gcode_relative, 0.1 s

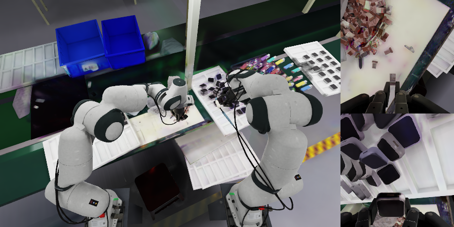R 603 -358 112, 28 42 -86, -96 4 -29, 47. L 482 -55 89, -7 0 -100, -64 -76 5, 13. Camera -104 3 1147, 52 0 -86, -4 -100 -2

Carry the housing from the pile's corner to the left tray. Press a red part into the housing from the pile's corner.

T1 G91 G1 X-4.9 Y9.2 Z4.3 A0.0 B-1.5 C3.4 S7.6
T2 G91 G1 X-0.6 Y2.4 Z5.3 A0.3 B1.5 C3.9 S0.4
